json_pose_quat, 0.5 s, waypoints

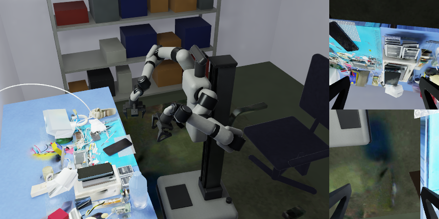R 381 -143 76, 1 0 -100, 99 -10 1, 89. L 321 247 237, 45 -9 -89, -9 98 -15, 89. Base. Camera 557 1494 1249, -18 -81 -56, -98 22 0
{"right": {"position": [0.381, -0.143, 0.076], "rotation": [0.003, 0.742, 0.670, 0.005], "gripper": 0.089}, "left": {"position": [0.321, 0.247, 0.237], "rotation": [0.230, -0.063, 0.969, -0.064], "gripper": 0.089}, "base": [0.000, 0.000, 0.000]}

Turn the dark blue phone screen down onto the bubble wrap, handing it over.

{"right": {"position": [0.453, -0.055, 0.082], "rotation": [0.003, 0.823, 0.568, -0.001]}, "left": {"position": [0.319, 0.247, 0.229], "rotation": [0.051, -0.210, 0.952, -0.216]}, "base": [0.000, 0.000, -0.001]}
